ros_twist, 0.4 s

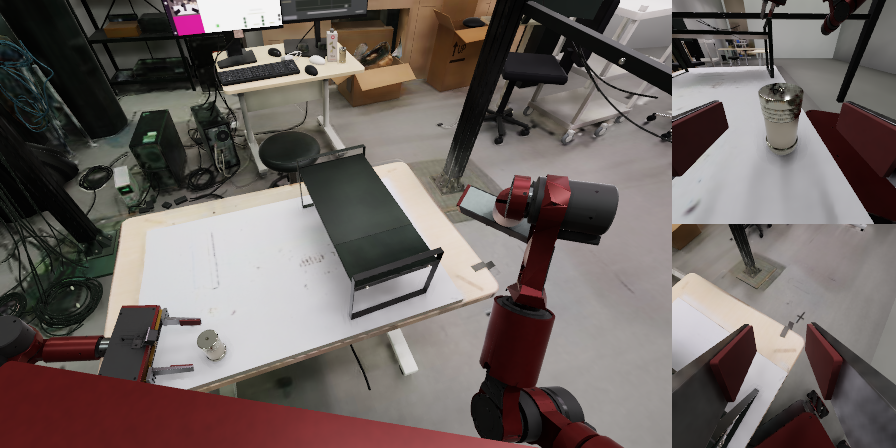R 586 -268 239, 57 -32 -76, -49 -87 0, 40. L 312 349 69, 26 -94 -21, -96 -27 -1, 91. Base. Head 8 48. Camera 95 11 737, 66 9 -74, 14 -99 0

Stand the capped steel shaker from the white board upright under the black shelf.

right_twist: {linear: {x: 0.000, y: 0.000, z: 0.000}, angular: {x: 0.00, y: 0.00, z: 0.00}}
right_gripper: {position: 0.040}
left_twist: {linear: {x: 0.021, y: -0.076, z: -0.048}, angular: {x: -0.01, y: 0.02, z: 0.00}}
left_gripper: {position: 0.071}
cmd_vel: {linear: {x: 0.000, y: 0.000}, angular: {z: 0.000}}
head: {pan: 0.00, tilt: 0.00}
